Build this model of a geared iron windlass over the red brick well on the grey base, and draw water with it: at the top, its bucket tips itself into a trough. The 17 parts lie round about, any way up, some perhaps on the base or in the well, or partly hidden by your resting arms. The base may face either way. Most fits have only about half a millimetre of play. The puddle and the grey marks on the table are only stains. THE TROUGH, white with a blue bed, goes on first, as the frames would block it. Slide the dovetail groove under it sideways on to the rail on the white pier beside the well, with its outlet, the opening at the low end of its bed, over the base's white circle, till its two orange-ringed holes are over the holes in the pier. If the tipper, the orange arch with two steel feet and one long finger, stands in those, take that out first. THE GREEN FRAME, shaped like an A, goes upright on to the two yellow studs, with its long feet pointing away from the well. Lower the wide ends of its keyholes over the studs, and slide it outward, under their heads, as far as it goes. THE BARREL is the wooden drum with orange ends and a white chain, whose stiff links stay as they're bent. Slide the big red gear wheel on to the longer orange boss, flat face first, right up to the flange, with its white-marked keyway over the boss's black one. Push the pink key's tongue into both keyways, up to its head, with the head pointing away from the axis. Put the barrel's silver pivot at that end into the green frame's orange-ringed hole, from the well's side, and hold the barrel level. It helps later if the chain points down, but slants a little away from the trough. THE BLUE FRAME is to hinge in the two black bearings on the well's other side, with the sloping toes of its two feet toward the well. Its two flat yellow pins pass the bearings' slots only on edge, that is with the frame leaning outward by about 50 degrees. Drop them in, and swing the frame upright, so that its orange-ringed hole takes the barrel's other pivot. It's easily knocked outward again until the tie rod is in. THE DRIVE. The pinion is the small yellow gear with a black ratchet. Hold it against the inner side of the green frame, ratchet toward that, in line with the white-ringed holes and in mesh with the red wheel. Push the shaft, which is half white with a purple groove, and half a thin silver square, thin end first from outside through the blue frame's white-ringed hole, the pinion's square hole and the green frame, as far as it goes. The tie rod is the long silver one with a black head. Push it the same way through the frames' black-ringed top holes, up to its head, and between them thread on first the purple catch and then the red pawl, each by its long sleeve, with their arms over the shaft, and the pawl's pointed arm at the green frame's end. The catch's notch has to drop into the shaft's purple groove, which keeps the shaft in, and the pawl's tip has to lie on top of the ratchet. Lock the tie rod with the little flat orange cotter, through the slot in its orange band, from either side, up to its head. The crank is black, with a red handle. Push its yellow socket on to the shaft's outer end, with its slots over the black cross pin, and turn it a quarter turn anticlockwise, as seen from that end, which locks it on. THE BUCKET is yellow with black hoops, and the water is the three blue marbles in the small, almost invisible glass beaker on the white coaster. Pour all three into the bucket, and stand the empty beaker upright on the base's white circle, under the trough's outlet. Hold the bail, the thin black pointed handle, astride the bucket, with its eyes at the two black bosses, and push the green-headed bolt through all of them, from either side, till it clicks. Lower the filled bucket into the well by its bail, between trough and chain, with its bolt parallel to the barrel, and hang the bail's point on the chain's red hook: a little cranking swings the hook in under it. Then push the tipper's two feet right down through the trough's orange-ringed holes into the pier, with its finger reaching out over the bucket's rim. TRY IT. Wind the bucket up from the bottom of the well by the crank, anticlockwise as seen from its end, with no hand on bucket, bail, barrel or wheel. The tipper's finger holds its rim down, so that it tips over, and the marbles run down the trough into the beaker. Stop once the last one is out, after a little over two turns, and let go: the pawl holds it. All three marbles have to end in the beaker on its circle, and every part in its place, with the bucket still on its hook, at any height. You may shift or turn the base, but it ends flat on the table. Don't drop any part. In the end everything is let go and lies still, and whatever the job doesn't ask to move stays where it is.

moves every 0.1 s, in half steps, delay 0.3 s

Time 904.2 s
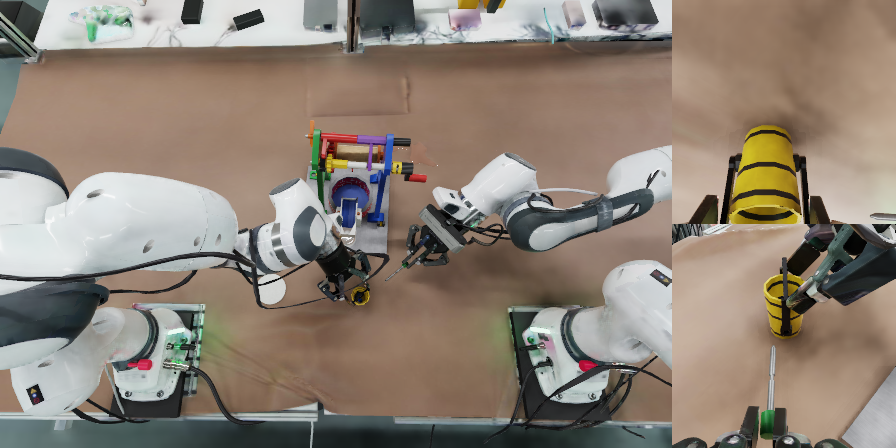C571 R541718295441566453438501578011e692643313 L510718274543576450575501566056e419578268

R478516504503496507490e469492520
R481516504504496505490
R488512507505496503490
R491510506
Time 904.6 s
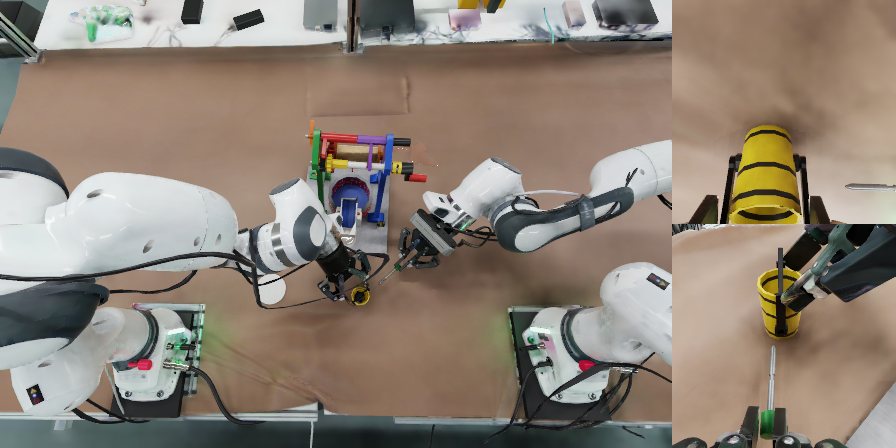C571 R537722294441564451436500577011e686645317 L510718274543576450575501566056e419578268

R493508507
R496506507
R494506506e481472511
R494508506e477470513
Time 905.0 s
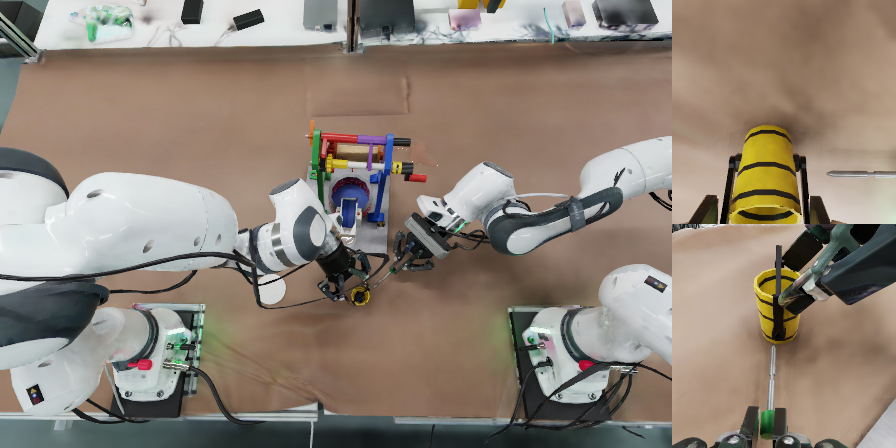C571 R534725292441564450435499576011e683646320 L510718274543576450575501566056e419578268

R494508508
R501506513
R506504516506500499490
R509502518506500499490
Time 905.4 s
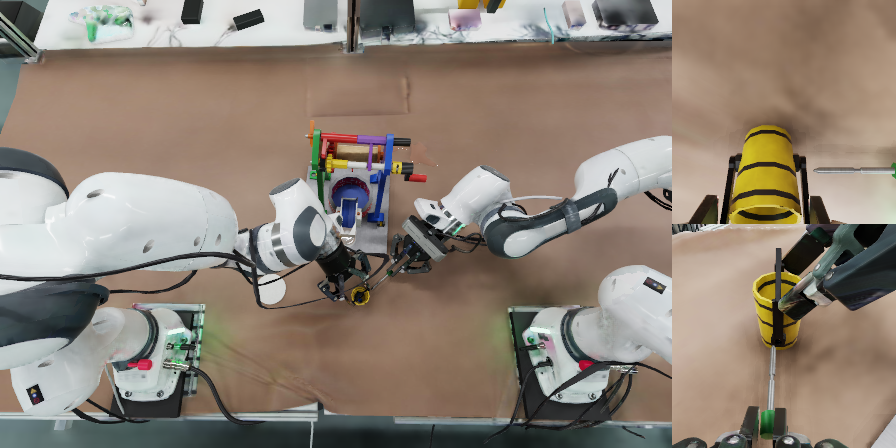C571 R532725291440562450435499576011e681646321 L510718274543576450575501566056e419578268

R511500519506500499490
R509498518506500499490
R509498518506500499490
R511498517506500499490
